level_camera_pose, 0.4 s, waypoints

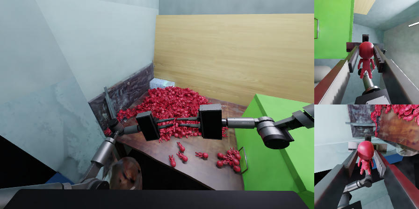R 115 395 352, -89 33 31, 28 94 -18, 29. L 83 409 367, 94 -33 -5, -31 -92 24, 26. Base. Camera 720, 0 63 78, 100 0 0
R529599338411533531528594482029 L521602342594467495469408524026 B500500500

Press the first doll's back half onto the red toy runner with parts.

R527599339411533531528594481000 L521602342594467496469408523000
